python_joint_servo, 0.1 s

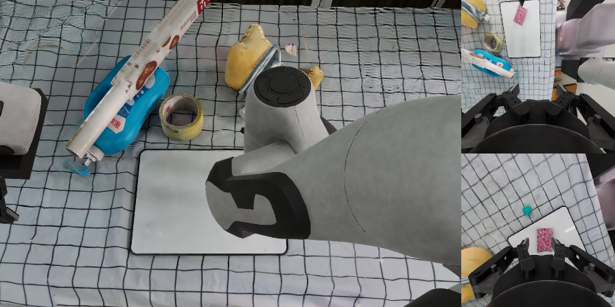R joints 12 10 7 -143 -5 154 95, 444 -89 82, 2 -1 -100, -90 44 -2, 52. L joints -1 -42 0 -153 0 113 44, 332 245 323, 2 0 -100, -100 0 -2, 85. Camera 118 -39 869, 44 2 -90, 5 -100 0
right.servo_j([0.216, 0.178, 0.126, -2.504, -0.094, 2.694, 1.662])
right.gripper.move(0.052)
left.servo_j([-0.016, -0.727, 0.004, -2.670, 0.001, 1.965, 0.766])
left.gripper.move(0.085)

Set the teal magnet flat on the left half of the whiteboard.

right.servo_j([0.140, 0.109, 0.117, -2.549, -0.034, 2.657, 1.514])
